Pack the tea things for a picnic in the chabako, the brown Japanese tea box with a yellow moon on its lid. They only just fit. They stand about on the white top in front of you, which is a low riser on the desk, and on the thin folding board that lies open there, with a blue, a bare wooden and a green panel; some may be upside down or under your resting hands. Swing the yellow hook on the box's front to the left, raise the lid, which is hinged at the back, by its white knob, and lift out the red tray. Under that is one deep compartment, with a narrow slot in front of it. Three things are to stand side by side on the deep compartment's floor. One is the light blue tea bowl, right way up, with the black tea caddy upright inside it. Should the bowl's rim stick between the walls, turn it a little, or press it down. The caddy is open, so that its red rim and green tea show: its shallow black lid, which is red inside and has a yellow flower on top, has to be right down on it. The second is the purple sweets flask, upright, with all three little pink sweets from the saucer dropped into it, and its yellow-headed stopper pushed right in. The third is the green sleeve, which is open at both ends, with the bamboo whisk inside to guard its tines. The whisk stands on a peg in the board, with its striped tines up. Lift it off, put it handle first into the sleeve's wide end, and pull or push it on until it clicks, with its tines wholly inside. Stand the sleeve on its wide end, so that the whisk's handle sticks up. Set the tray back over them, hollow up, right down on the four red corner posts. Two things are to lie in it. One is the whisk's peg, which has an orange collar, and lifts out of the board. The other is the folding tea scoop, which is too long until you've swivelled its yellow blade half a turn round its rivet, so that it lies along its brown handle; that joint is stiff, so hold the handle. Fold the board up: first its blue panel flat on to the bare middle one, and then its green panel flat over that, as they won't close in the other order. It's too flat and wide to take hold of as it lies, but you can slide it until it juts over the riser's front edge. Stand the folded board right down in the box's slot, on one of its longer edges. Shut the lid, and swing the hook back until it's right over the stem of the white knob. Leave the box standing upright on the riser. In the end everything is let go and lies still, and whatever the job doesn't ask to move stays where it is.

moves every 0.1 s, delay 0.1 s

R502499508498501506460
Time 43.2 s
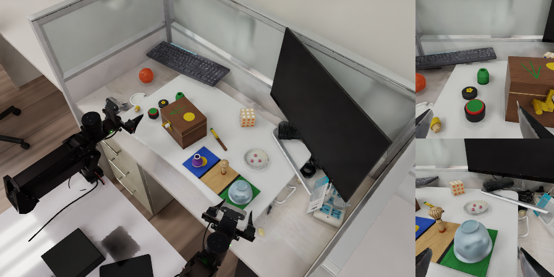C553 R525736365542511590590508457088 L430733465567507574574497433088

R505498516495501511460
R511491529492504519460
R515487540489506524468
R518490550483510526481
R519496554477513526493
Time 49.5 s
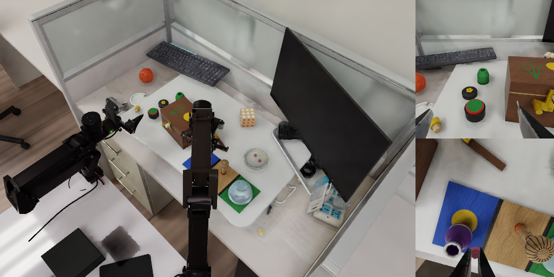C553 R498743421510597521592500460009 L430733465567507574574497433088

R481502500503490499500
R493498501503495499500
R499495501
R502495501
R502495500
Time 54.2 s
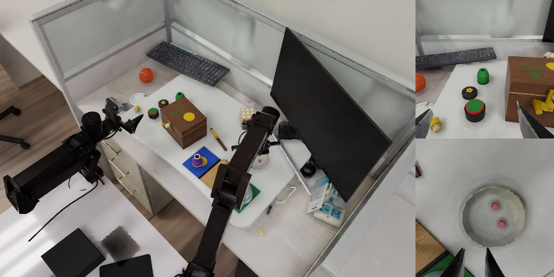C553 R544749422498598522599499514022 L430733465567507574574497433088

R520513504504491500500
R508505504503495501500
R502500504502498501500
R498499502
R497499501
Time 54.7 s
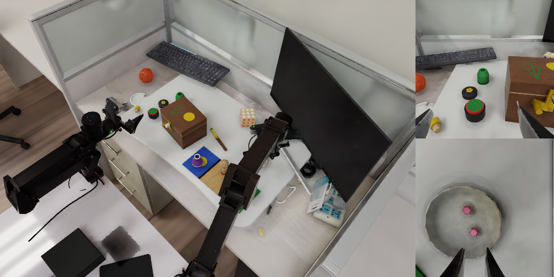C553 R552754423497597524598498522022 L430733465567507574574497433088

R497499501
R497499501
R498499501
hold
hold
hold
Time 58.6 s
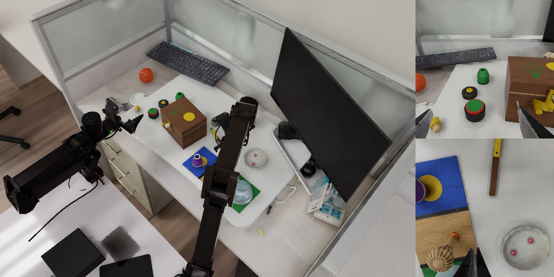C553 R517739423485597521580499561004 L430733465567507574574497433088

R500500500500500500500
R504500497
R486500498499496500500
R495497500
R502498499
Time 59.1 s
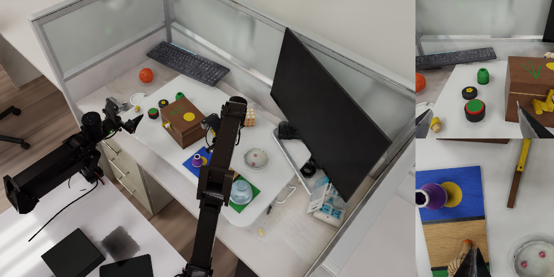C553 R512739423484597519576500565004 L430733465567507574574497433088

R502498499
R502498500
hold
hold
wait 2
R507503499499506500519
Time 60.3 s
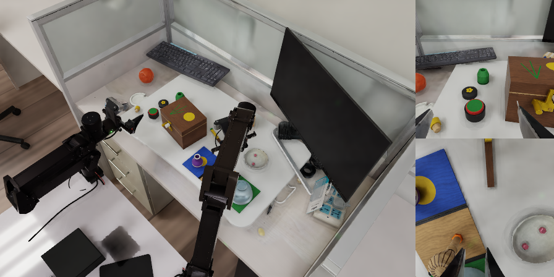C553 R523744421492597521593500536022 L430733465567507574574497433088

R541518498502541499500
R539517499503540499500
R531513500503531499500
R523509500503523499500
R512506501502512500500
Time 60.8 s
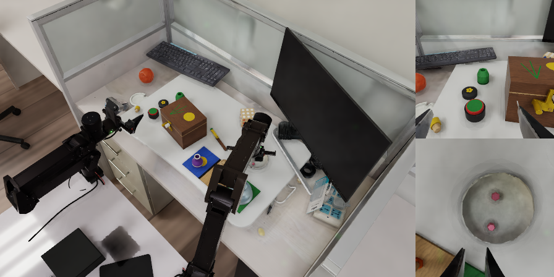C553 R540752419505597524598499481022 L430733465567507574574497433088

R505503501501506500500
R502501501
R502502501
R502502501
R502502501
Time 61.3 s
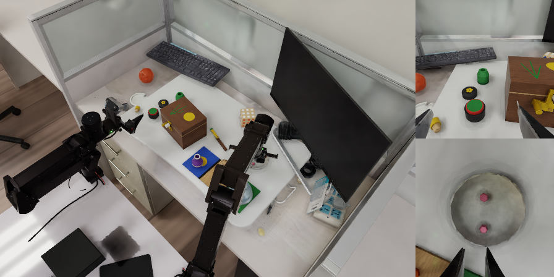C553 R542753419507597525596500473022 L430733465567507574574497433088

R501502500
R501502500
hold
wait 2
R503506502
R506512503499501500500
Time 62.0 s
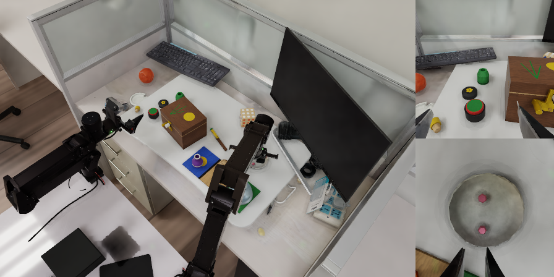C553 R542753419508597525596500473022 L430733465567507574574497433088

R505509502
R504508502
R503507504
R503509503
R502509502
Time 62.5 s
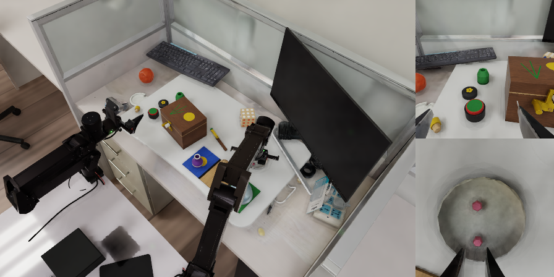C553 R544758421508597524596499472022 L430733465567507574574497433088

R501507502
R501507501
R501507501
R500507501
R500506501
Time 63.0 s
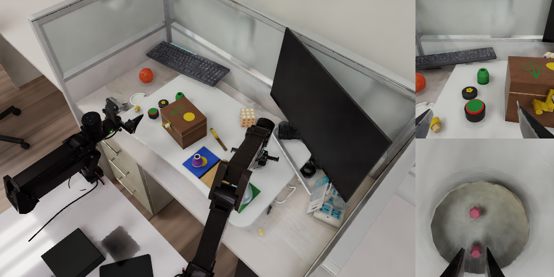C553 R545761422508597524596499472022 L430733465567507574574497433088

R500503500
hold
R500501499500500500484
R500501499500500500484
R500500500500500500492
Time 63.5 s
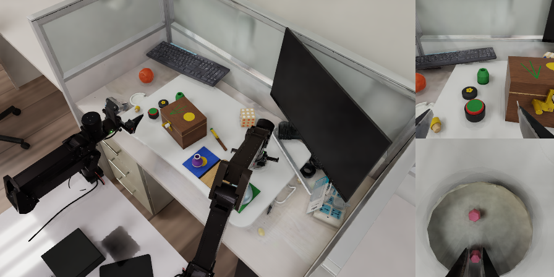C553 R545762422508597524596499472012 L430733465567507574574497433088

hold
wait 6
R499491499
R498482499499499500490
R485471499500493500504
R471463499500488499500
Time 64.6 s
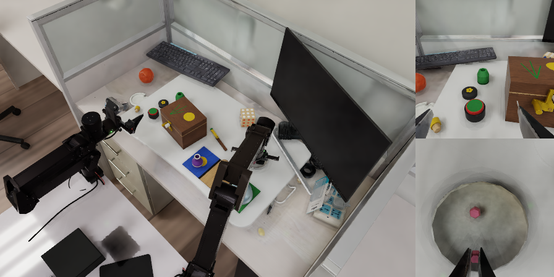C553 R544759422508597523596499472010 L430733465567507574574497433088

R455458500500482500500
R447457500500478500490
R441465497499475501490
R436472497499474501504
R433490497500472501500
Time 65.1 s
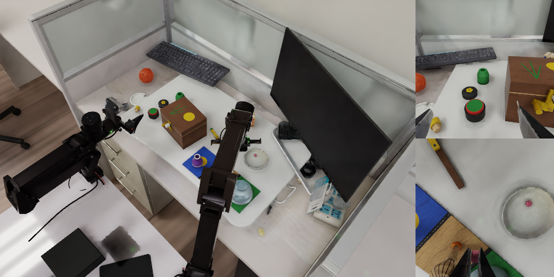C553 R522741422501597524600498503010 L430733465567507574574497433088

R433503498500472501500
R441512500501475501500
R449514501502478501500
R464509502502484501500
R474505502502489501500
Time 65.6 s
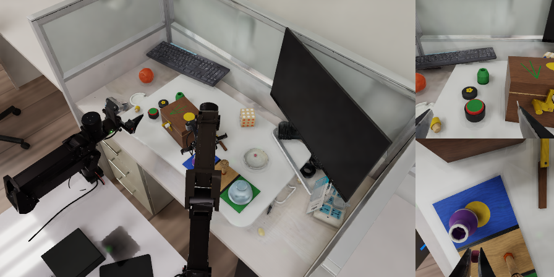C553 R495744421492597522591499541010 L430733465567507574574497433088

R487502502502494501500
R494501501501497501500
R498499501
R498498501
R498498501
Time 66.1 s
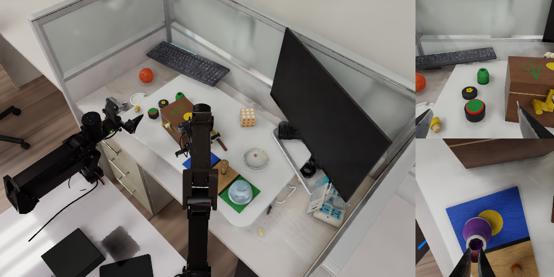C553 R490745421490597522588498547010 L430733465567507574574497433088

R498499501
R498499501
hold
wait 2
R500502500
R500505501500500501490
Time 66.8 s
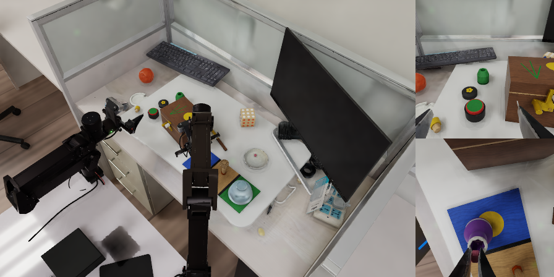C553 R490745421489597522588499548010 L430733465567507574574497433088

R500506500
R500506500500500500504
R500505500
R500502500500500500490
R500501500500500500514
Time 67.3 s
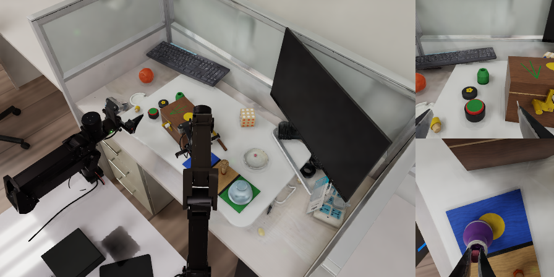C553 R490747421489597523588499548010 L430733465567507574574497433088

R500501499500500500508
hold
hold
hold
hold
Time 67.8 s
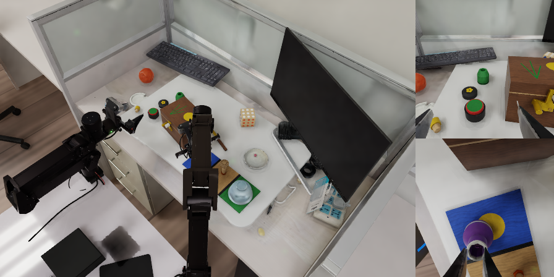C553 R490747421489597523588499548018 L430733465567507574574497433088

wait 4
R504493501500501500500
R508486501500503500500
R524483503499510500505
R539484503498516500505
R553486505498521500500
R561487505497525500500
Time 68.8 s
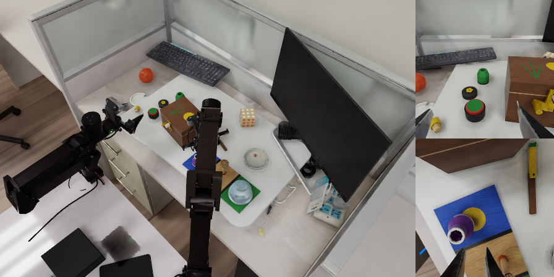C553 R500739424491596526593499536021 L430733465567507574574497433088

R564498506497526500500
R565510506497527500500
R560527506497525500500
R557535506498524500500
R550534508499521499500
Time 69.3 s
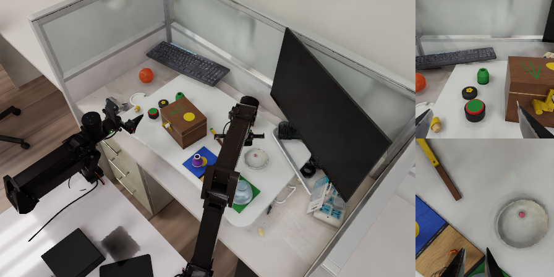C553 R530742427501597526600500495021 L430733465567507574574497433088

R545530508500519499500
R531521506501513499500
R522515504500510499500
R511508503500505499500
R505505501
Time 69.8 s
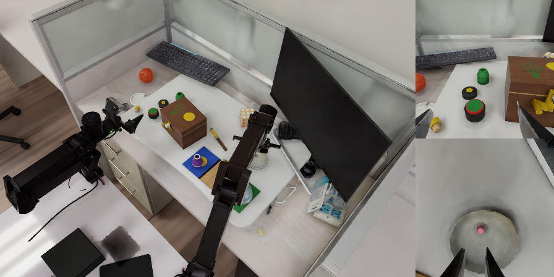C553 R546753429507597525596500473021 L430733465567507574574497433088

R503502500
R502502500
R502503500
R502503500
R502502500
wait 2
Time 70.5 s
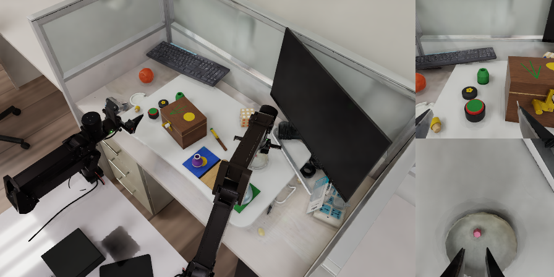C553 R547753430508597525596500472021 L430733465567507574574497433088

hold
hold
R500507501
R500513502
R500515503
R500511503
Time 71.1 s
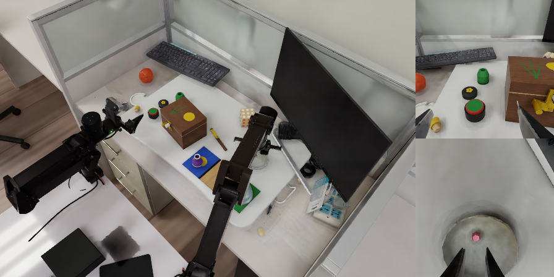C553 R547756430508597524596499472021 L430733465567507574574497433088

R500507503
R500507503
R500509503
R499509503
R499507502
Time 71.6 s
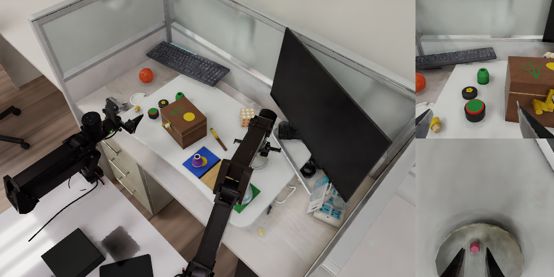C553 R548760431508597524596499472021 L430733465567507574574497433088

R499506502
R500504502
R499502501
R499500501500500500484
R499500501500500499484
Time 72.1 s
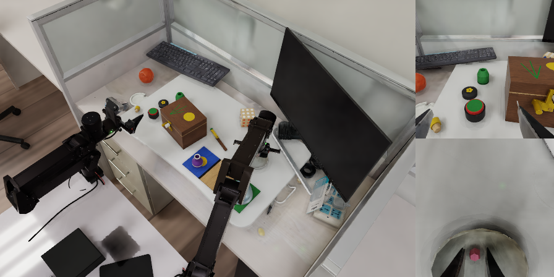C553 R547762431508597524596499472018 L430733465567507574574497433088

R499500501500500499493
hold
hold
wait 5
R499490499
R498481499
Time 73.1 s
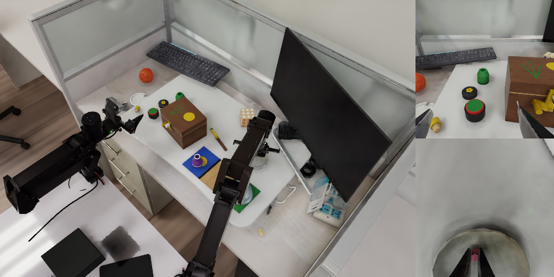C553 R547762432509597524596499472009 L430733465567507574574497433088

R483469496500494500500
R469462493499488500500
R453457491499481501500
R446458489499478501500
R439465487500475501500
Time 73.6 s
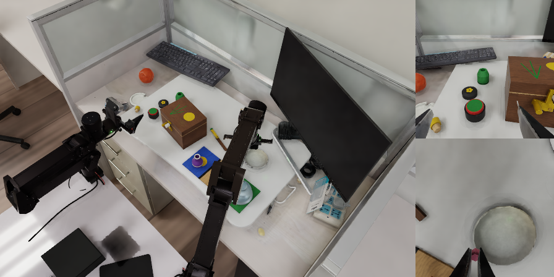C553 R535747430505597524599498487009 L430733465567507574574497433088

R436473486499474501500
R433491486499473501500
R433506486499472501500
R440513489501475501500
R448513493502478501500
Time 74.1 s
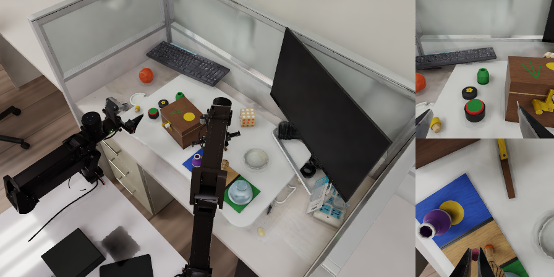C553 R504741423495597522596499528009 L430733465567507574574497433088

R464509497502484501500
R475506498502489501500
R488501499502494501500
R495498500501497501500
R498497501
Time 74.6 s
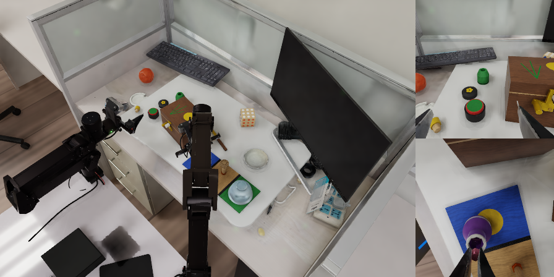C553 R491745421490597522588498547009 L430733465567507574574497433088

R499498500
hold
hold
hold
hold
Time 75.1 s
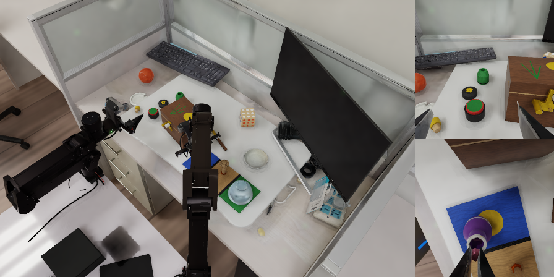C553 R490745421490597522588499547009 L430733465567507574574497433088

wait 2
R500503500
R500506500
R500506500500500501500
R500505500
R500505501
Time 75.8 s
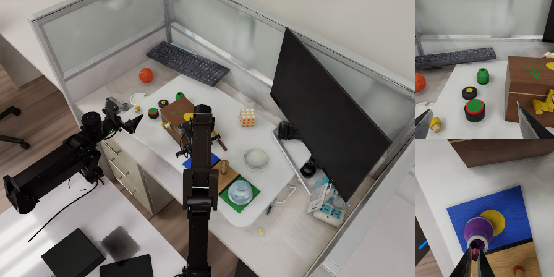C553 R490747420489597522588500547009 L430733465567507574574497433088

R500503501
hold
R500501500501500500508
R500501500501500500508
R500500500501500500506
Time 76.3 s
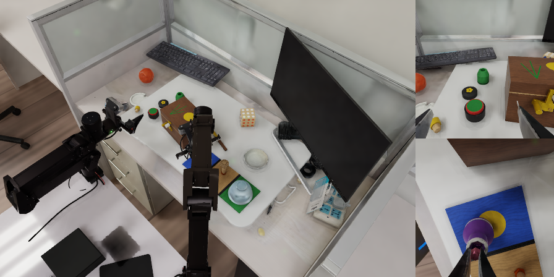C553 R490748420488597522588500547013 L430733465567507574574497433088

hold
hold
hold
hold
hold
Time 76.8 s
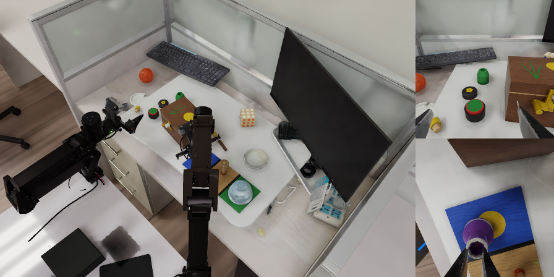C553 R490748420488597523588499547016 L430733465567507574574497433088

hold
hold
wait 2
R502493496500503499540 L499504505494499504460
R504486491500505499540 L498507510487498508460
R513483473502515497540 L497511516478496513460
